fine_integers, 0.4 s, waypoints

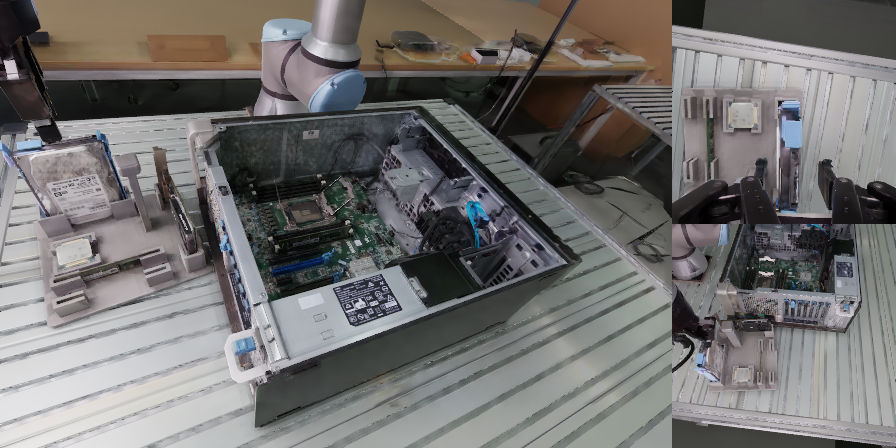R 240 -415 190, 0 1 -100, -99 -15 0, 47. Camera 744 -279 491, -57 40 -72, 40 90 18
23951,-41495,18951,-23794,20460,60,4661

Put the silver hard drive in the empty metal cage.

24226,-41196,15228,-23801,20460,63,3596
